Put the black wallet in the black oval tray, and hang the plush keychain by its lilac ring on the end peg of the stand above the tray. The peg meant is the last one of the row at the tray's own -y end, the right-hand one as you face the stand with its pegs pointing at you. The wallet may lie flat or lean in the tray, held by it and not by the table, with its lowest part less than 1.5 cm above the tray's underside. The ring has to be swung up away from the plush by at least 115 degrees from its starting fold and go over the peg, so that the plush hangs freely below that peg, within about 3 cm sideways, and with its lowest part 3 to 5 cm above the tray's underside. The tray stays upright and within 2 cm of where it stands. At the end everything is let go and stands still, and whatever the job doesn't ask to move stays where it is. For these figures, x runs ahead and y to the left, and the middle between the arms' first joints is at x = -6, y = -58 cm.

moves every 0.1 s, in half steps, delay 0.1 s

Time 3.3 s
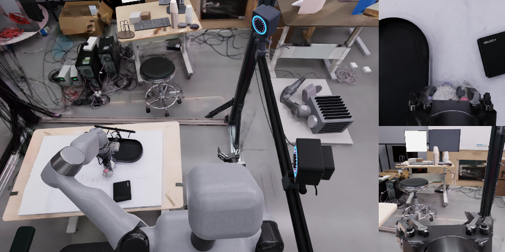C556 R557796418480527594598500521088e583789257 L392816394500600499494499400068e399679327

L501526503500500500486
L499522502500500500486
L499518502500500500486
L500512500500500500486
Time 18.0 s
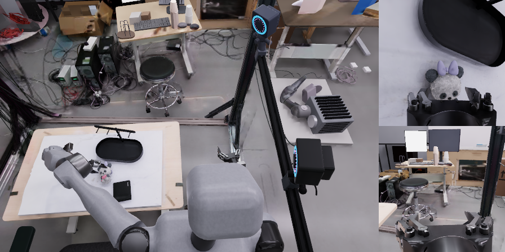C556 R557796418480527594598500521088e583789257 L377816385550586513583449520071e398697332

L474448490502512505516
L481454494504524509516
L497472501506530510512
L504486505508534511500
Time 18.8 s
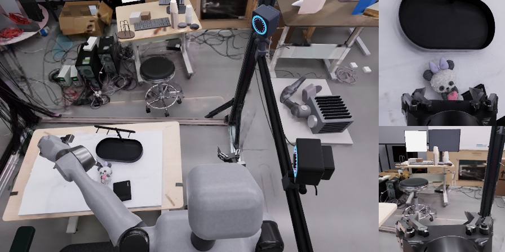C556 R557796418480527594598500521088e583789257 L374806384542591502590459485087e403688335

L509498500508534511500
L510498499508536511500
L513496498506534510500
L512496500506534510500e512472500
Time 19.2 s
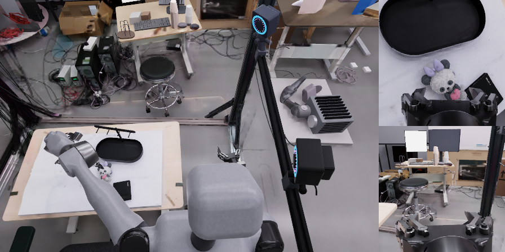C556 R557796418480527594598500521088e583789257 L376806384535594498585467460087e407683338

L510496499506534510500e511472497
L516496504507534508500
L514498503506536510500
L513498500506534510500
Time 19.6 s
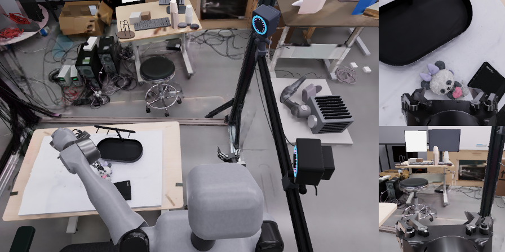C556 R557796418480527594598500521088e583789257 L377805385528596495576475440087e410678338

L511498497506534510500
L511498497506534510500
L510496499506534510500
L510496499506534510500
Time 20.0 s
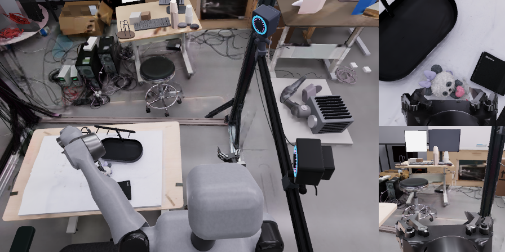C556 R557796418480527594598500521088e583789257 L380805386517598494558485420087e416672340

L511498497506534510500
L511498497506534510500
L511498497506534510500
L511498497506534510500e523474499
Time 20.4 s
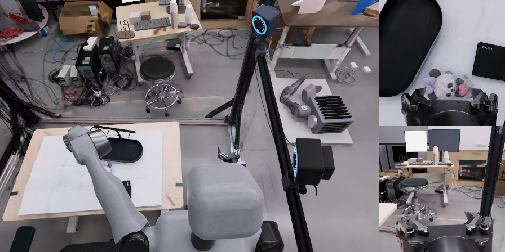C556 R557796418480527594598500521088e583789257 L382805386509600496536493407087e422667341

L512498495506534510500e524474497
L514498499507534508500
L508498498503520506500
L501498494
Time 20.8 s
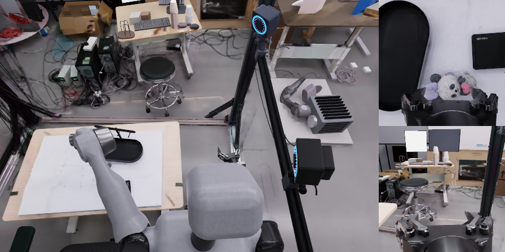C556 R557796418480527594598500521088e583789257 L384804387501600500513500401087e427663341

L496498495
L496498498
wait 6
L511528497500500500493
L523556496498498499493
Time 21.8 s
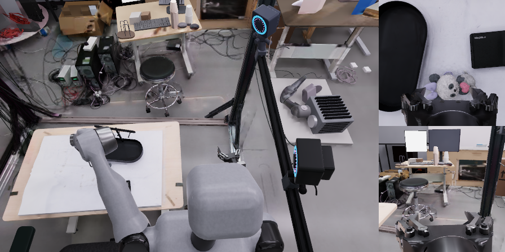C556 R557796418480527594598500521088e583789257 L384804387500600500513500401086e428663342

L525552491496498498486
L518546496498498499486
L512544502500500500486
L513542498501500498486
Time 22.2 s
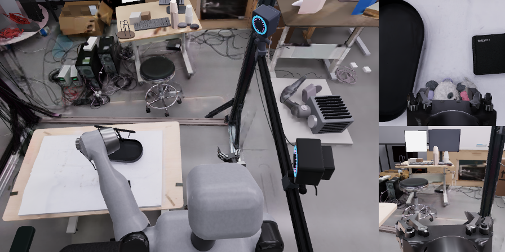C556 R557796418480527594598500521088e583789257 L387812386500600499514499401072e429667345

L506534501501500498486e486522504
L503528499500500500486
L501526498500500500486
L502522501501500498486
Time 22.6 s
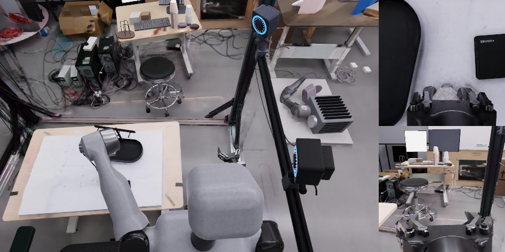C556 R557796418480527594598500521088e583789257 L388820385500600499514499401052e427672346

L500514500499498497487
L500512500498498499492
L499514502
L502518501
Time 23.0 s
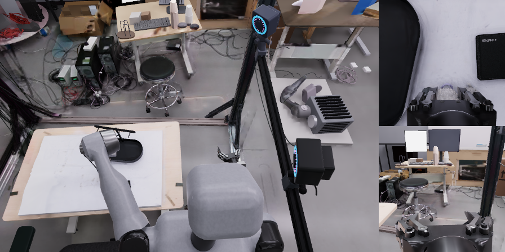C556 R557796418480527594598500521088e583789257 L388822385500600499514499401038e427674347

L501514503
L501508503
L501506503
L502506501501500498493
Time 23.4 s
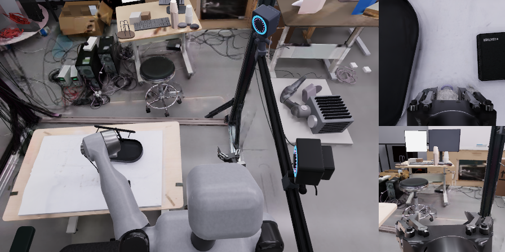C556 R557796418480527594598500521088e583789257 L388825385500600498514498401038e426676348

L502504501501500498493
L500502500501500498486
L500502500500500500486
L500502500500500500486
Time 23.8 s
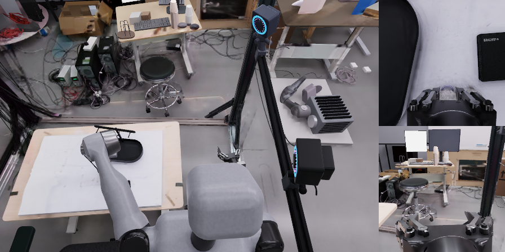C556 R557796418480527594598500521088e583789257 L388825385501600499514499401029e426676348

L502502501500500500486
L502502501500500500493
L502500501500500500493
L500500500500500500493
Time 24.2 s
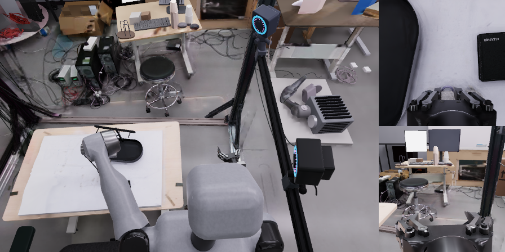C556 R557796418480527594598500521088e583789257 L388825385500600499514499401023e426676348

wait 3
L504488505500486500490
L507478508500474500490
L511468513503470499490
L509466512501470498490
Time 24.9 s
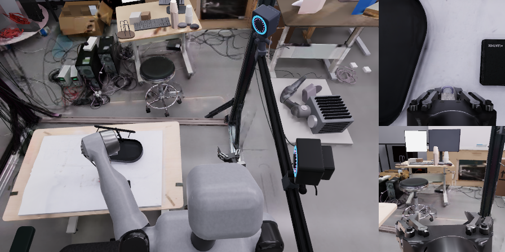C556 R557796418480527594598500521088e583789257 L388823387500600499526499403023e426674347

L510454510500468500490
L508446514500466500490
L512438516502468496490
L512440516504468497490
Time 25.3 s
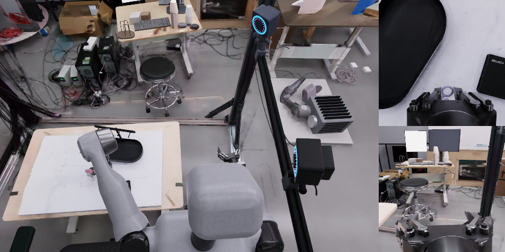C556 R557796418480527594598500521088e583789257 L390814389501600499548499412023e426668344

L513440514508468490490
L519440511509470484490e470460454
L517444511513472480490
L525446516518476476490
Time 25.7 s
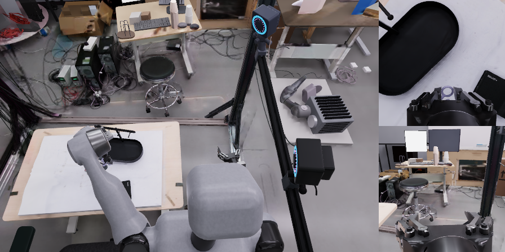C556 R557796418480527594598500521088e583789257 L393802391508600505567498425023e423660336

L525452513519478474490
L523456512519480474490
L520464509519480474490
L520468509520480472490
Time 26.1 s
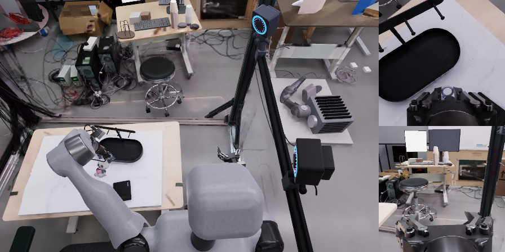C556 R557796418480527594598500521088e583789257 L398793395524595521577495436023e414656325

L520472509520480472490
L519476511519480474490
L522478510517480473490
L522480510518480471490
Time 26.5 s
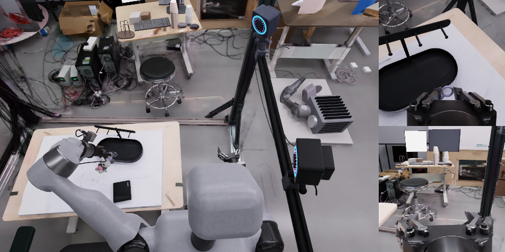C556 R557796418480527594598500521088e583789257 L402787398537585538583487446023e404656315

L521482511520480472490
L522484510519478474490
L522484510519480474490
L523486508520480472490e455538446
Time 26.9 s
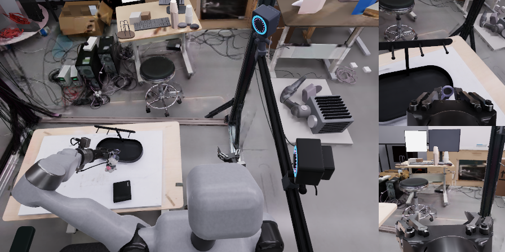C556 R557796418480527594598500521088e583789257 L407783401545570555587478456023e396661305

L522488510518480471490e454544447
L525486513518480471490
L523484520520480472490
L524488518520480472490
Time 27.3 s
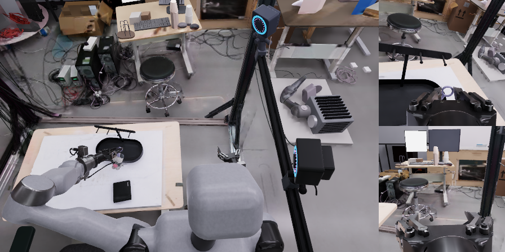C556 R557796418480527594598500521088e583789257 L410781403548552570587466465023e387669296

L525496521520480472490
L524500522517482473490
L516502513510490482490
L508504514506494489490
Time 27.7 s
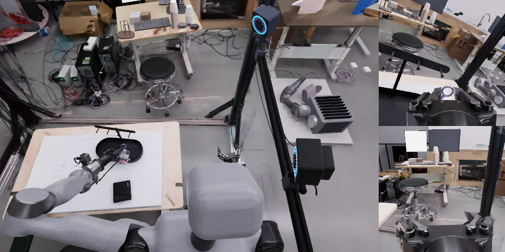C556 R557796418480527594598500521088e583789257 L414780408546534582584455472023e381681291

L505506516507494492490
L503508515506494494490
L502508513504494493490
L501506514504496493490
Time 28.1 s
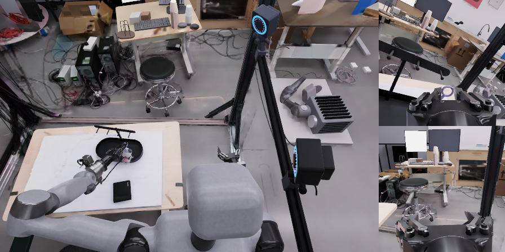C556 R557796418480527594598500521088e583789257 L415781411544528585583451473023e380686292

L502508513504496493490
L502506513506496494490
L503504506
hold
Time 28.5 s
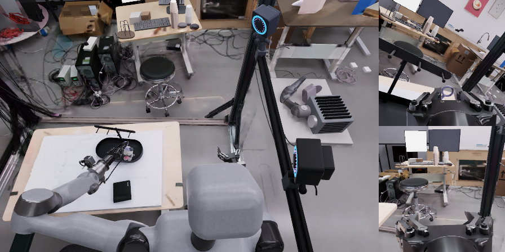C556 R557796418480527594598500521088e583789257 L416782413543524587582448474023e380689294

hold
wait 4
L505504516
L507508533
L510506540
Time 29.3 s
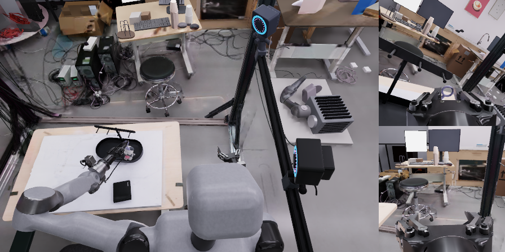C556 R557796418480527594598500521088e583789257 L416782416543523587581448474023e380690297

L508506536
L506504531
L506504526
L504502514
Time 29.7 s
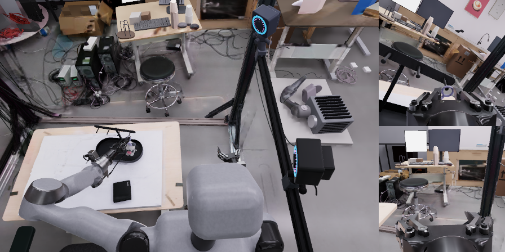C556 R557796418480527594598500521088e583789257 L418783423543523587581448474023e382691304

L504502514e501506503
L503502515e500508504
L503502515
L501504507
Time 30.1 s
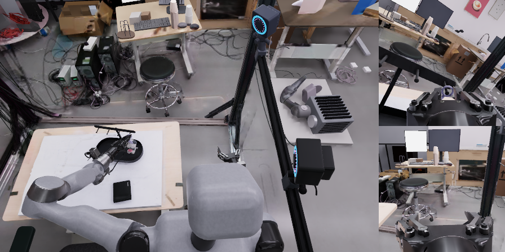C556 R557796418480527594598500521088e583789257 L419783426543523587581448474023e383692306

L501504510
L502504513
L504502514
L503502511
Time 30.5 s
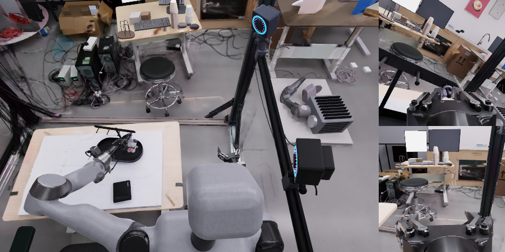C556 R557796418480527594598500521088e583789257 L419783428543523587582448474023e384692308

L503504506
hold
hold
L502502496
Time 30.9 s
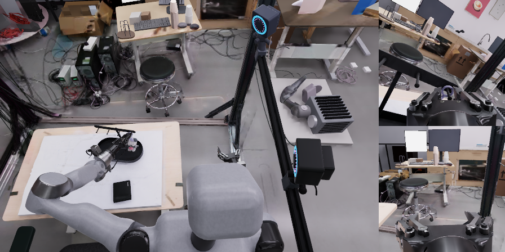C556 R557796418480527594598500521088e583789257 L419784430543523588582448474023e384693309

L502502496
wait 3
L501508498
L501512498
L501512498497500501520
L501510498497500501520
L501506498500500500515
hold
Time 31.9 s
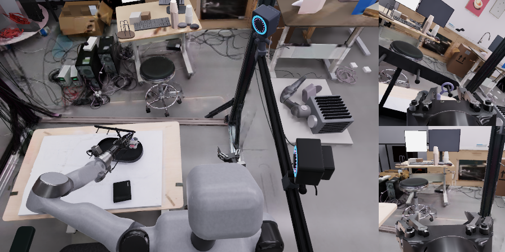C556 R557796418480527594598500521088e583789257 L420785429543524587581448474039e384693310

L496498503
L495496504
L495496504
L496498503
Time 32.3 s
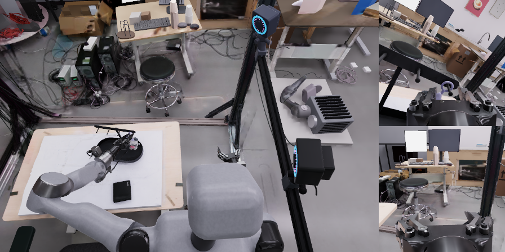C556 R557796418480527594598500521088e583789257 L419785429543523587581448474041e384693310

L498498499
L491494479
L482490463
L472492443496498500500
